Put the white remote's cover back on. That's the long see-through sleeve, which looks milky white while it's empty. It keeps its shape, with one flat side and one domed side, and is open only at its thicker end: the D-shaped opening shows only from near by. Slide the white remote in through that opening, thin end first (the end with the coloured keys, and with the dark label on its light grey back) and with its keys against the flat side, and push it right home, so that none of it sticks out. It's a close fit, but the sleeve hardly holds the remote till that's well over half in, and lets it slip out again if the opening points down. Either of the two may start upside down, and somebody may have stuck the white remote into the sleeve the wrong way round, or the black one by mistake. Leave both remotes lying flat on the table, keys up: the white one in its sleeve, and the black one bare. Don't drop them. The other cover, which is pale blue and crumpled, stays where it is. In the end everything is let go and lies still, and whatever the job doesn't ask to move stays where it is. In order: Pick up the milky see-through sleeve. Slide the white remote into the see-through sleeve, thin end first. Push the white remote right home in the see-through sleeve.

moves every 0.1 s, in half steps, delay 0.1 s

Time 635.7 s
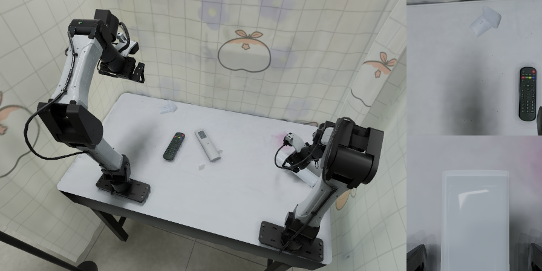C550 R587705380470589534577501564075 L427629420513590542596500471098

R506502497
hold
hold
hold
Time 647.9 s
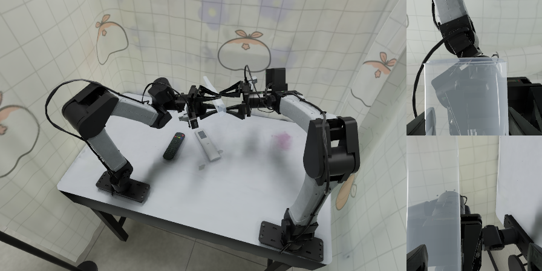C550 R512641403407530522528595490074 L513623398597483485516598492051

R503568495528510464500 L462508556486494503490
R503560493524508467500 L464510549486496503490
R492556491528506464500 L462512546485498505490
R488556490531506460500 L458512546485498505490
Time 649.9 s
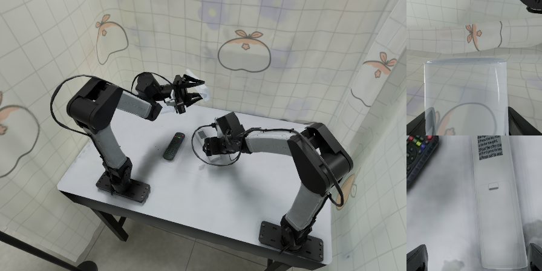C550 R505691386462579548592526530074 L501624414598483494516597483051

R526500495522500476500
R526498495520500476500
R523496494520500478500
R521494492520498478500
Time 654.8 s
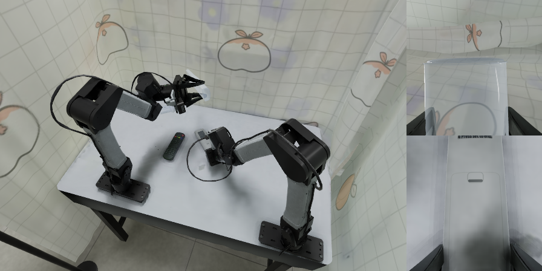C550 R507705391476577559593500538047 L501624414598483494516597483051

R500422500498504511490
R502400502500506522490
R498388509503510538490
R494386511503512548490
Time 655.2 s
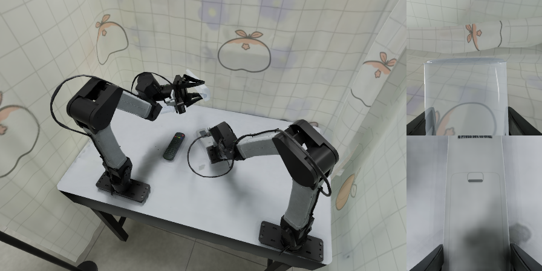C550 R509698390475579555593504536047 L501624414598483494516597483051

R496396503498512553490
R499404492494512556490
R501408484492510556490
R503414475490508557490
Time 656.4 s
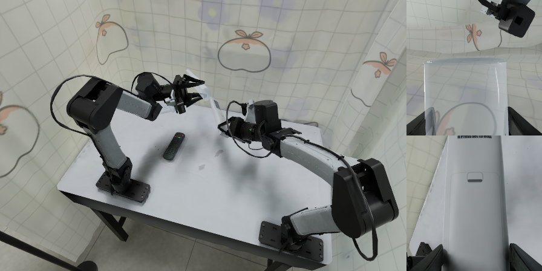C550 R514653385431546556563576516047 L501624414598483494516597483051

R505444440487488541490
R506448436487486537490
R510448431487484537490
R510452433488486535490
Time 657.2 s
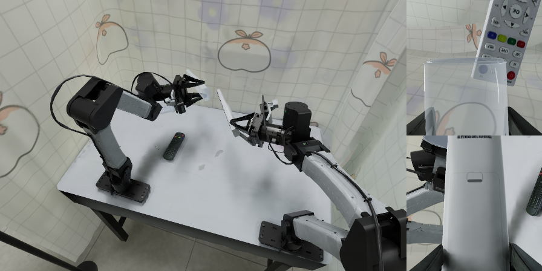C550 R519632370414521547530595513047 L501624414598483494516597483051

R509462405485472529490
R509468407485472527490
R503480418484472523490
R497488429483472519490
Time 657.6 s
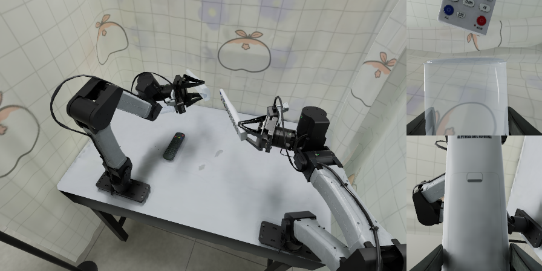C550 R522625359408511539517598512047 L501624414598483494516597483051

R486502468486478515490
R480514500487484508490
R483522507487490505490
R483528515486494503490
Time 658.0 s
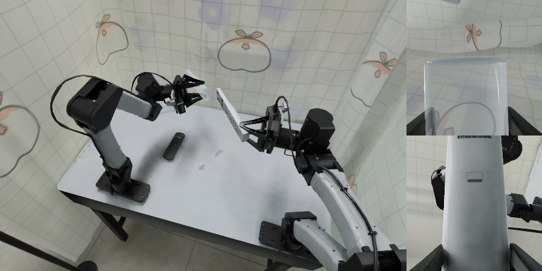C550 R521621356405504531508599512047 L501624414598483494516597483051

R483522515492496501490
R482518513496496501490
R486518515
R488514510
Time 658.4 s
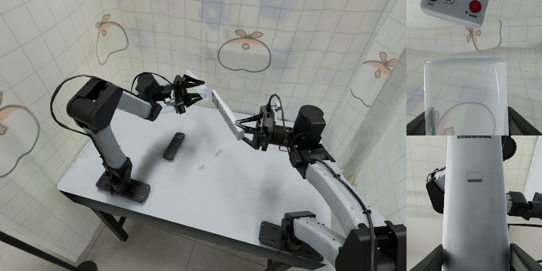C550 R518624360404505527507599507047 L501624414598483494516597483051

R489510508
R489508508
R490506510
R488506512
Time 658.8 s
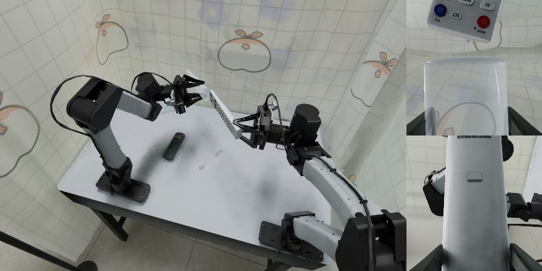C550 R517626363404505527507600506047 L501624414598483494516597483051

R491502508
R494498501
R495494497
R495492497
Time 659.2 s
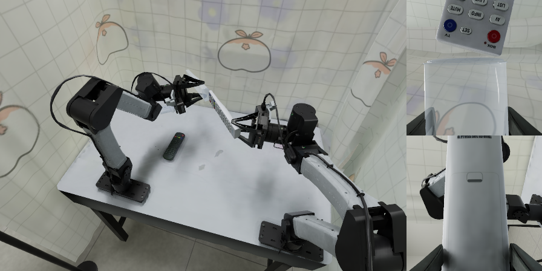C550 R517627364404506527507600505047 L501624414598483494516597483051

R495492495
R495492495
R497492496
R499494496
R499494496
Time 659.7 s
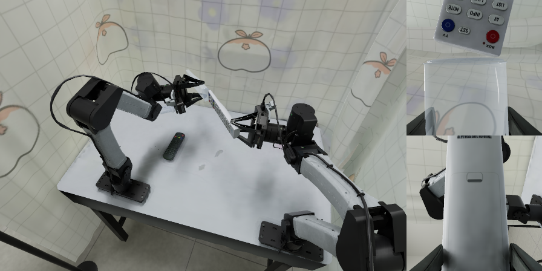C550 R516627364404505527507600506047 L501624414598483494516597483051

R499494496
hold
hold
hold
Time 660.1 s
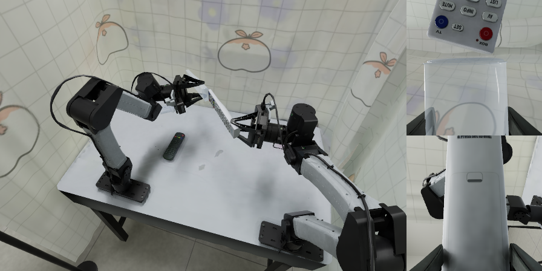C550 R516626364404505527507599507047 L501624414598483494516597483051

hold
R498496498498500498490
R493492497495500497490
R493490505
R492488514
R493496518
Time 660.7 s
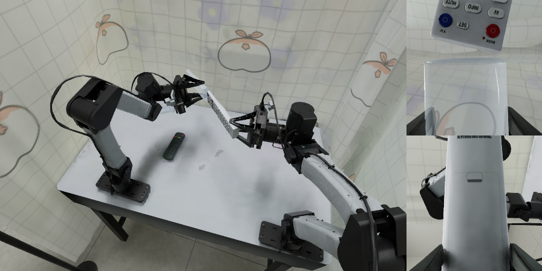C550 R515626363404507527508600504047 L501624414598483494516597483051

R492504522
R494506521
R493504520
R497506515
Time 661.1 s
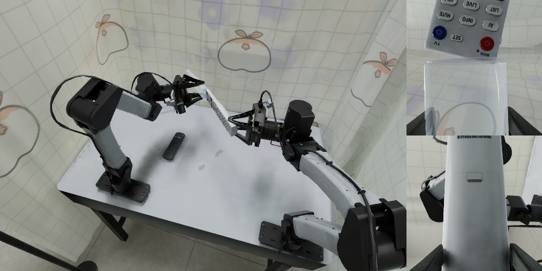C550 R514626366404507527508600504047 L501624414598483494516597483051

R498508513
R499510508
R501514506498500498490
R501512504493500497490
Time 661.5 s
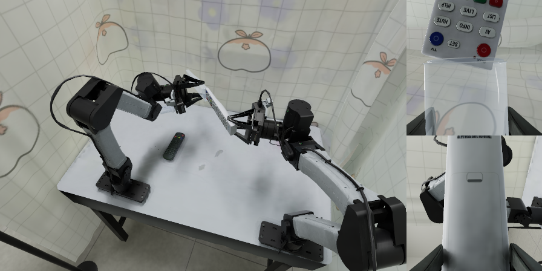C550 R514626366404506527508600505047 L501624414598483494516597483051

R501512504491500496490
R501506504491500494490
R501498504493502493490
R501500504495502495490
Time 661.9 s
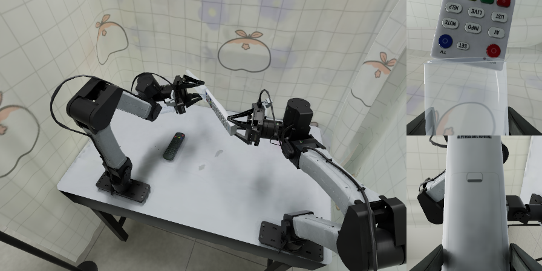C550 R514626366404510527510599500047 L501625413598483494516597483051

R501504504
R501506504
R501506504
R501506504
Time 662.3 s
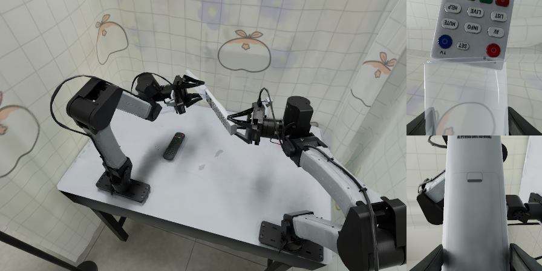C550 R514626366404511527511599500047 L501625413598483494516597483051

R501506504
R501506504
R501506504
R501506504
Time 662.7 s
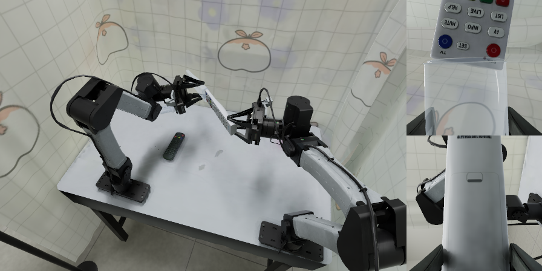C550 R514626366404511527511599500047 L501625413598483494516597483051

R501506504
R501506504
R501506504
R501506504
R497500507494502499490
R496494511489502496490
R495490515485502495490
R493490518487502494490
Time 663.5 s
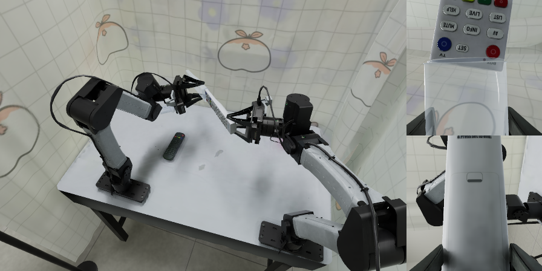C550 R514624367405513527513599497047 L501625413598483494516597483051

R490490520487502494490
R488490523486504492490
R487488527486504492490
R485488531486502492490
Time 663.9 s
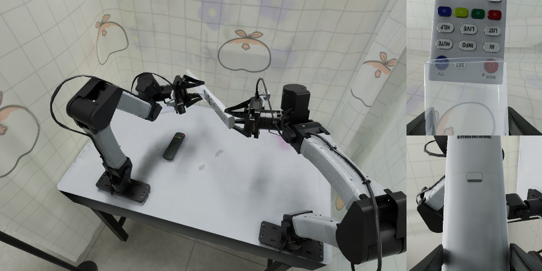C550 R512622369405519526516598488047 L501625414598483494516597483051

R482492536489504494490
R480496536493504495490
R481498532495504497490
R486496525
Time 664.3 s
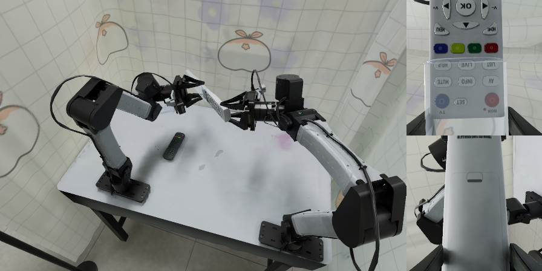C550 R509621375407524527520596482047 L501625414598483494516597483051

R488498521
R489498516
R488500514
R488500514498500502490
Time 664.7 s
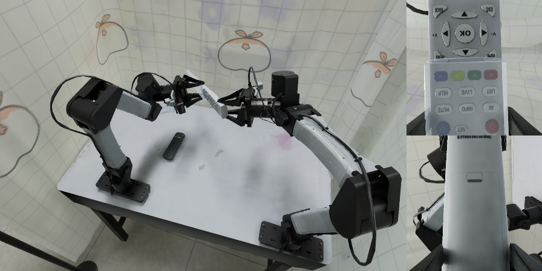C550 R507621379407526528521596481047 L501625413598483494516597483051

R486500515
R490498512
R493498507
R494496503
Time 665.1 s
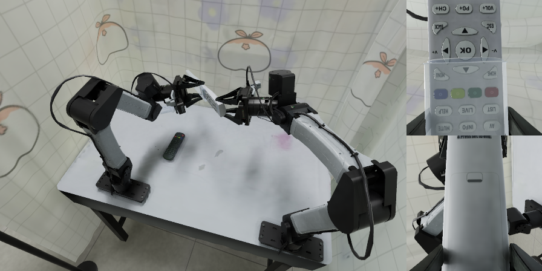C550 R506622381408526529521596481047 L501625413598483494516597483051

R494496501
R494496501
R496496501
R496496501
R498496498
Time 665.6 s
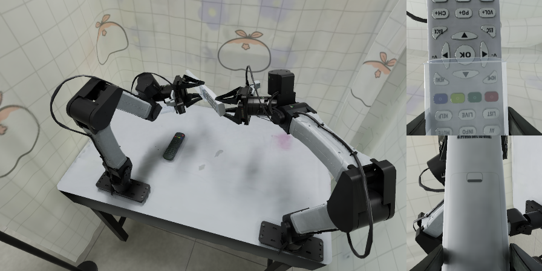C550 R506622382408525529520596480047 L501625413598483494516597483051

R497496496
R499498496
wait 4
R496500503 L501498496
R496502509500500500490 L504498491
R494504513 L504498487
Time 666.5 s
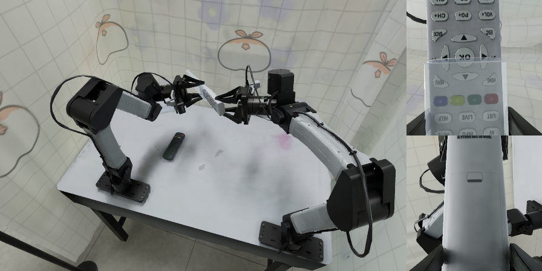C550 R506621382408525529520596480047 L501624414598483494516597483051

R493504516 L505498483
R493504516 L506498479
R493506516 L508502478
R493508518 L506504479
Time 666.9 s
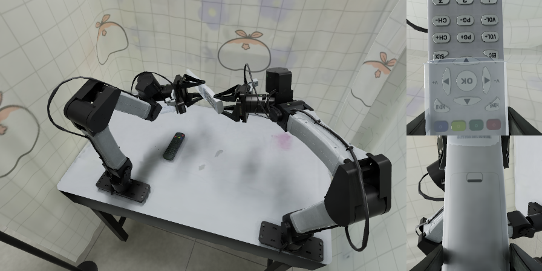C550 R505621384407524529519596481047 L501623412598482494516597483051

R493512518 L506508479
R493512518 L506508477
R493514518 L506510477
R494512513 L504512479
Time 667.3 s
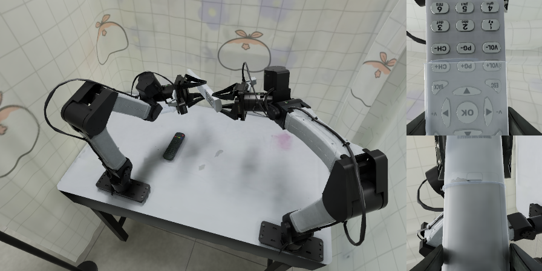C550 R503621386407524528519596481047 L502622410598482495517597484051

R496512509 L503514483
R497512507 L502516487
R497512507 L500516488
R497512505 L500516488
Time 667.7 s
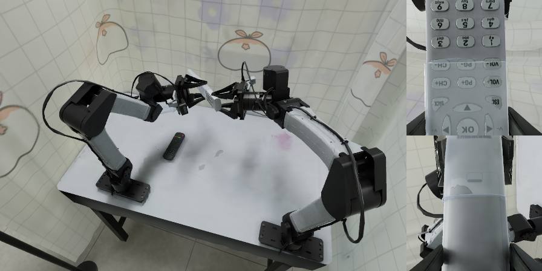C550 R503621387407524528519596481047 L503621410598482495517597484051

R497512505 L500516488
R499508504 L500512490
R500504502 L501508494
L500506498
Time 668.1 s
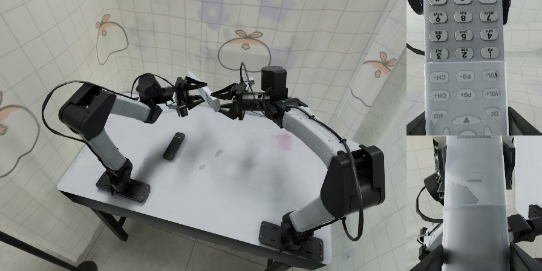C550 R502622387407525528520596480047 L503622408598482495516597483051

L502504498
L502504498
L502504498
L502504498
L500504498
L500504498
hold
R502500502500500500516
R502500502500500500516
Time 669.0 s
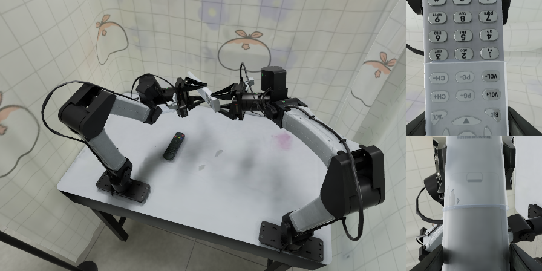C550 R502623387407525528520596480047 L503623408598483495516597483051

R502500502500500500515
R500496498 L499500504
R499496496 L499500506
R499496496 L499500506
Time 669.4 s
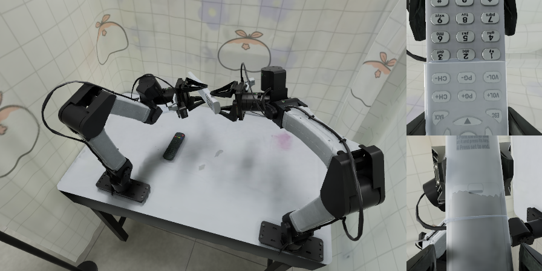C550 R503623388408526530520596479062 L503623407598483494516598485051

R507492480 L499500506
R514488465500494502500 L499500504
R516484454502494502500 L499500504
R519478450505494503500
R520484454507494503500
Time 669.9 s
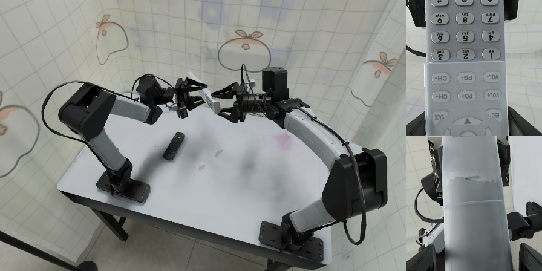C550 R504622384408526528520595478062 L503623407598483494516597484051

R517492460504494501500
R513498471502494500500
R511498473504494501500
R513496473506496501500
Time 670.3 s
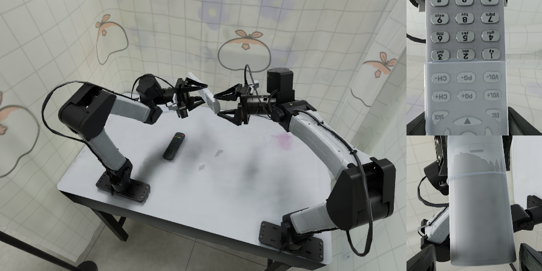C550 R505621381407526526521595477062 L503623407598483494516597483051

R513494469506496501500
R515494469506496501500
R513496471504496501500
R510502478
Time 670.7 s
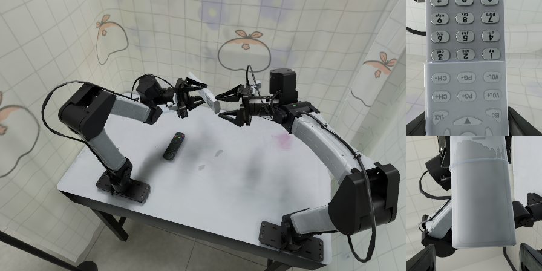C550 R506620378407526526520595478062 L503623407598483494516597483051

R507502482
R507504484
R507502484
R508502486
R505502485
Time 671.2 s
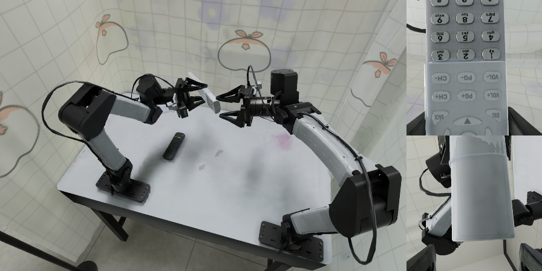C550 R507620377407526526520595478062 L503623407598483494516597483051

R504500489
R503500493
hold
hold
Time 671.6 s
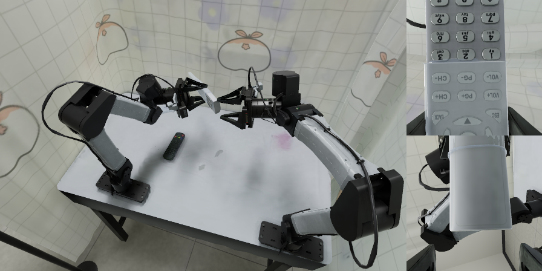C550 R508620376407525525520596480062 L503623407598483494516597483051

R500502498500500500460
R500500500500500500460
R500500500500500500470
R500498500500500500489
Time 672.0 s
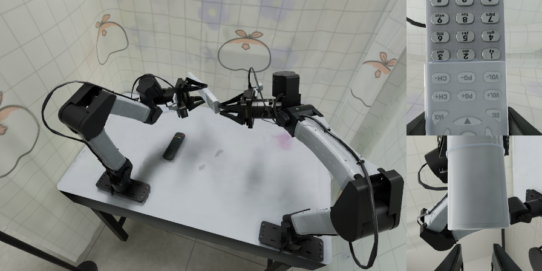C550 R508620376407525525520596480021 L503623407598483494516597483051

R500500500500500500495
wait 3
R497500505
R496500511
R489504527
R481508542
